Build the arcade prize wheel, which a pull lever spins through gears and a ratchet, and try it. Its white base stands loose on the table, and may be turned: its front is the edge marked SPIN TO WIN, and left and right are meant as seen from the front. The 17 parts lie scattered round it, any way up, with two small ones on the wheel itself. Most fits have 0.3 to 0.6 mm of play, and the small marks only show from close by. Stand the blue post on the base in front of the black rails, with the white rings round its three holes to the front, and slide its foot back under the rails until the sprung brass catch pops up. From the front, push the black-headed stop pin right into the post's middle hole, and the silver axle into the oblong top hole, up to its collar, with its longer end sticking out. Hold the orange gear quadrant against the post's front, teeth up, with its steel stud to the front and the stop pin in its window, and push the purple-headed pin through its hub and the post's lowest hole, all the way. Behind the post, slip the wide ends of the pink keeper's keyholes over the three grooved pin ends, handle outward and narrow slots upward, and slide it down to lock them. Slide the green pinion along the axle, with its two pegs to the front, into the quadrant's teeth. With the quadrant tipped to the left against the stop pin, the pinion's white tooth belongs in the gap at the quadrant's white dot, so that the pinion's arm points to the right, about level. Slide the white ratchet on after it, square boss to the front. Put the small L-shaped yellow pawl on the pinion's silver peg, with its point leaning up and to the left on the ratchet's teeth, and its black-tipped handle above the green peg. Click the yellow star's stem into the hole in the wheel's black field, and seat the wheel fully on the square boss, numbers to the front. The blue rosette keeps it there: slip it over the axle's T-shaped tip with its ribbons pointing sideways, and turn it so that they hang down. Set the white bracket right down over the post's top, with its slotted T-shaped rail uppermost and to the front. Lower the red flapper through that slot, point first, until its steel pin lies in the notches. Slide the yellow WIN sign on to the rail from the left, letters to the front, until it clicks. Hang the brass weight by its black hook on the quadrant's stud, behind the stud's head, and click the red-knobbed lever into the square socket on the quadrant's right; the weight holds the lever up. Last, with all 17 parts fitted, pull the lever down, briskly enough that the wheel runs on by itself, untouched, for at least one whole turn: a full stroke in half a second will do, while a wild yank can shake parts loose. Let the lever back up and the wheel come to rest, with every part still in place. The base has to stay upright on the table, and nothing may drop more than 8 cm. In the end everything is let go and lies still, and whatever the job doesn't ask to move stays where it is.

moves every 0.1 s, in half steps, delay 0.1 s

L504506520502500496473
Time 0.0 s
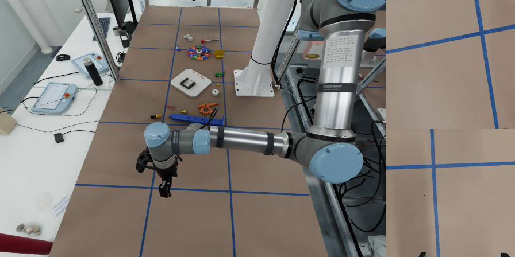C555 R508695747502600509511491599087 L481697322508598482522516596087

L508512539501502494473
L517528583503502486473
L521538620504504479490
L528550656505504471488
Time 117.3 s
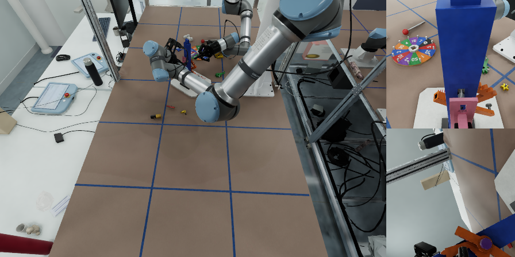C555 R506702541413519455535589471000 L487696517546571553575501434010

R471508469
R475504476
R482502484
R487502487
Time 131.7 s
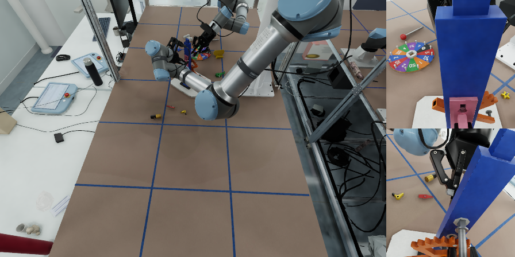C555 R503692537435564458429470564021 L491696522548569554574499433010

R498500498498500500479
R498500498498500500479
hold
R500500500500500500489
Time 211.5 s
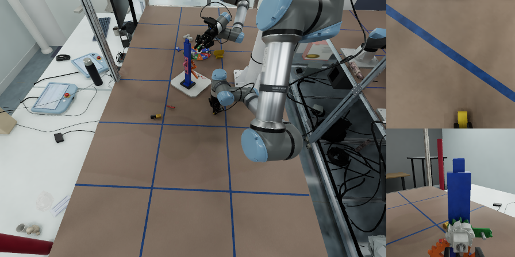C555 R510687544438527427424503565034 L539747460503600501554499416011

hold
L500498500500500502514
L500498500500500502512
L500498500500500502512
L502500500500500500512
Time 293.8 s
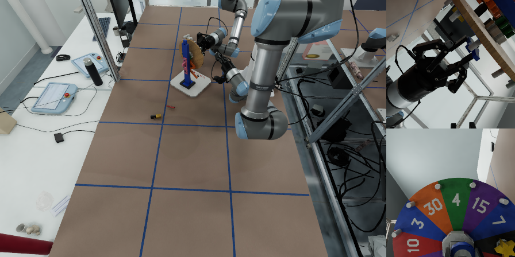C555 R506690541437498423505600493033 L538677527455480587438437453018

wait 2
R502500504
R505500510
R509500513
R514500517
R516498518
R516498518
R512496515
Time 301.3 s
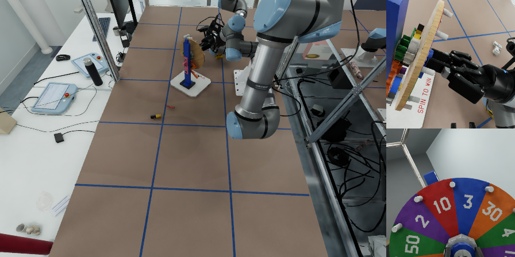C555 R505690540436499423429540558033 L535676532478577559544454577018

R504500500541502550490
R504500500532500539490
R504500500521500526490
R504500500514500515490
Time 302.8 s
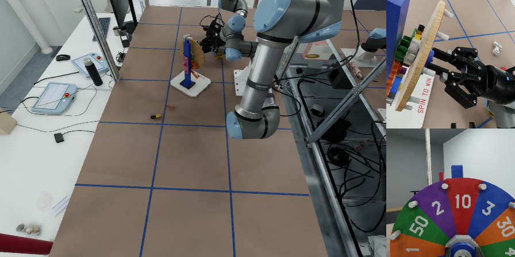C555 R506690540436499423423505564033 L535676532478577559545454577018

R500500500500500500513
R500500500500500500513
R500500500500500500513
R500500500500500500513
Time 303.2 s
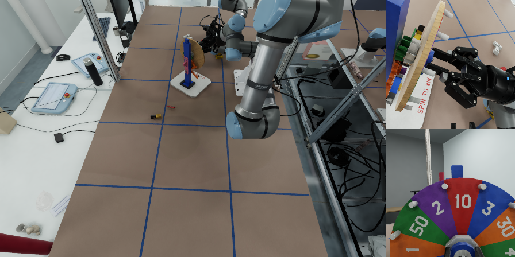C555 R506690540436499423423505564040 L535676532478577559545454577018

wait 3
R509500513
R521500526
R532500541
R541500550
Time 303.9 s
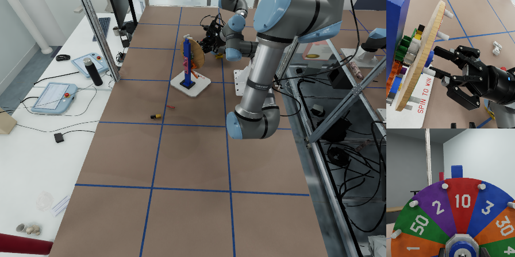C555 R507690541436499423423505564046 L535676532478577559545454577018

R541500548
R537500544
R527500531
R516500520
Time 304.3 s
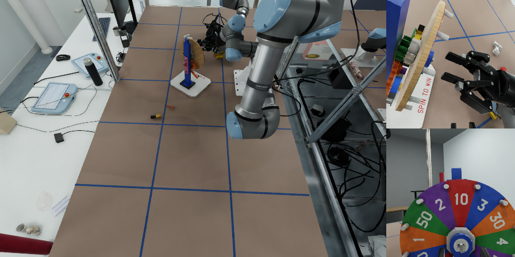C555 R511690547436499423423505564046 L535676532478577559545454577018

R509500511
R505500506
hold
hold
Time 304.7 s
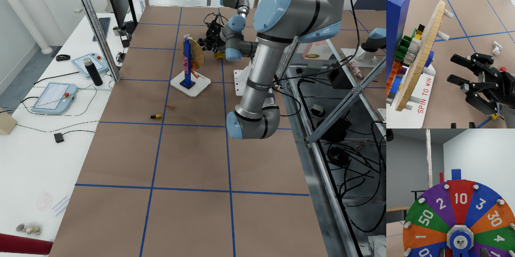C555 R513690549436499423423505564046 L535676532478577559545454577018

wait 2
R497506514511498505507
R495510531521496508507
R491522563544492517507
R484532594563490526507
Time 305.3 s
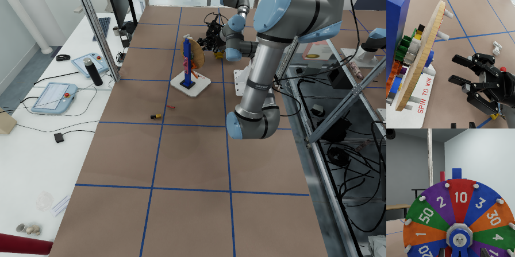C555 R513690550436501423423502564048 L535676532478577559545454577018

R481542623582486532500
R477550643594484534500
R476554655600480534500
R475556664604480531500
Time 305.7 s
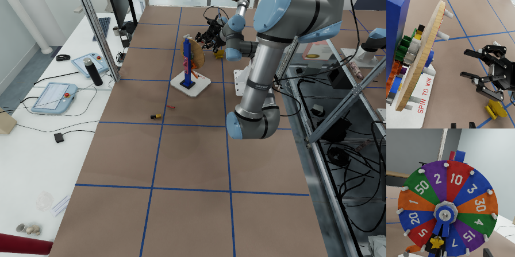C555 R511695563439517422421473556053 L535676532478577559545454577018

R475556667603478527500
R476556671603476523500
R476556671600474518500
R476556673598474512500
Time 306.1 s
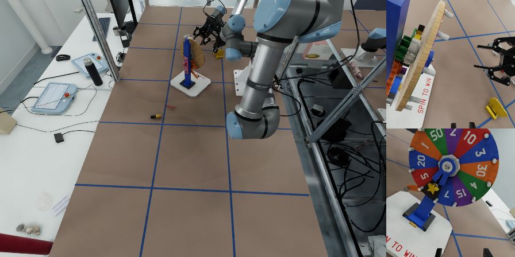C555 R508702583442542430423444530053 L535676532478577559545454577018

R476556673595474506500
R476556675591474501500
R476556675586476495500
R476556675583476489500
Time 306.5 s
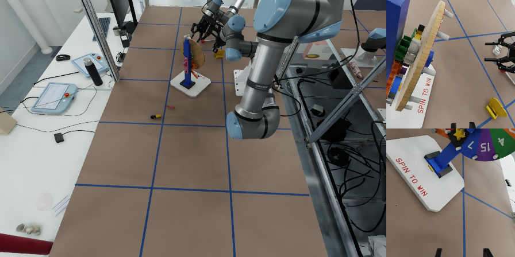C555 R505709603447565446424436497053 L535676532478577559545454577018

R478556675579476484500
R478554675574478478500
R480554675568478473500
R480552673563480469500
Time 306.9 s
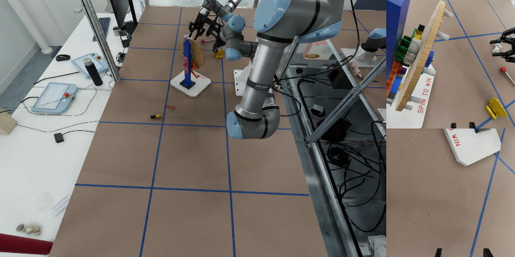C555 R502716624456583466422445469053 L535676532478577559545454577018

R480552673555482466500
R478552671550484463500
R478552671542486459500
R480550669536488456500
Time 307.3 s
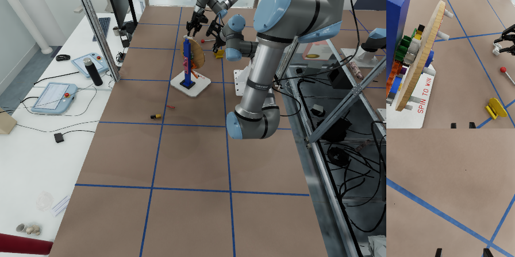C555 R500722644469594485420466451053 L535676532478577559545454577018

R480546659528492457500
R481544649522494459500
R485536626514496464500
R485532608509498469500
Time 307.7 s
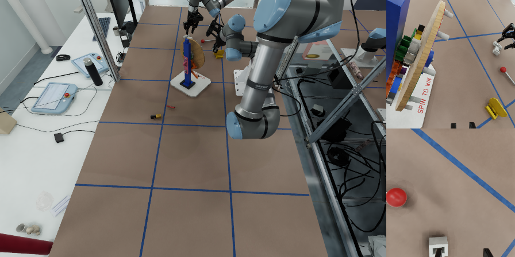C555 R497728664487599497418487444053 L535676532478577559545454577018

R489524584506500477500
R491518563502500482500
R494512541501500488500
R497506524499500492500
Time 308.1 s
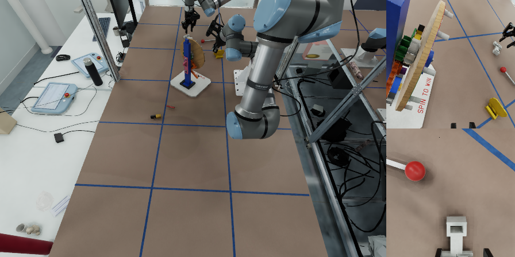C555 R496731674498600500418498443053 L535676532478577559545454577018

R497502514
R499500508
R498500504
hold
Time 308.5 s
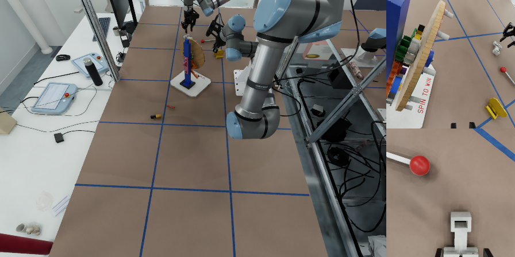C555 R496732677500600500418500443053 L535676532478577559545454577018

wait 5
R507510489
R514522478
R521534470
R526544463
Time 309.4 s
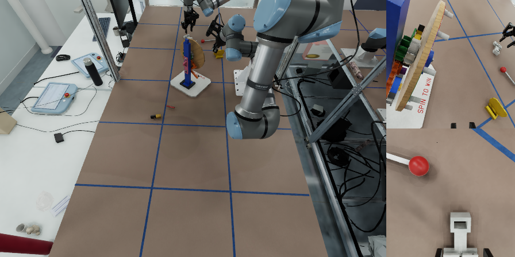C555 R496733676500600500417500444053 L535676532478577559545454577018

R525546467
R521546472
R516546480
R511546489
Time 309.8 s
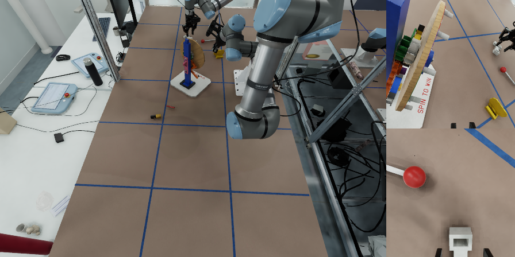C555 R499738672500600500417500444053 L535676532478577559545454577018

R507542493
R504538496
R502532496
R502528498
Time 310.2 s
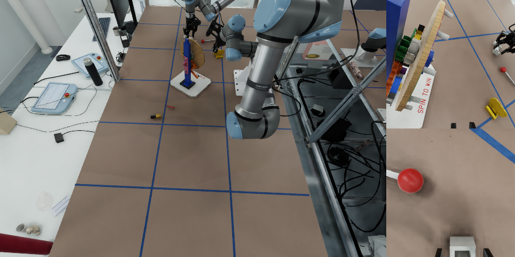C555 R500743671500600500417500444053 L535676532478577559545454577018

R502520498
R502514498
R502508498500500502460
R502504498500500502460
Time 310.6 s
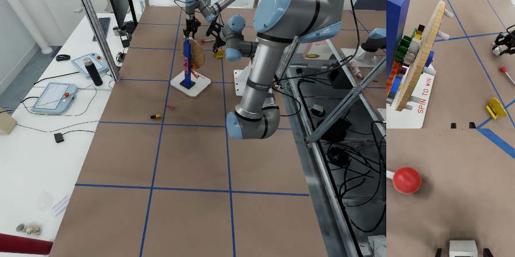C555 R500745671500600500417500444053 L535676532478577559545454577018

R500502498500500500460
hold
R502500502502500500460
R502500502502500500468
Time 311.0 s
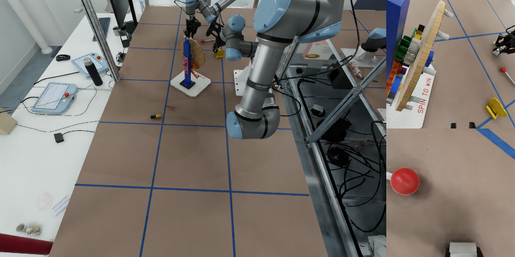C555 R500746671500600500417500444032 L535676532478577559545454577018

R500500502502500500468
R500500502500500500468
hold
hold
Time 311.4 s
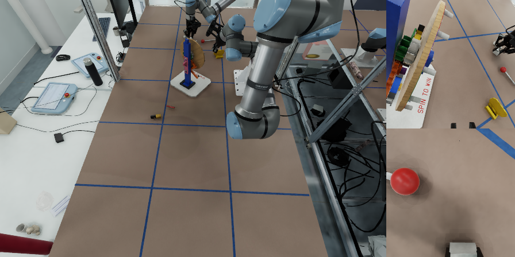C555 R500746671500600500417500444032 L535676532478577559545454577018

R500480502 L505506485494506505500
R500460502 L509512469489510509500
R500434498 L518524442480520516500
R497414492500502500490 L526532419472528523500
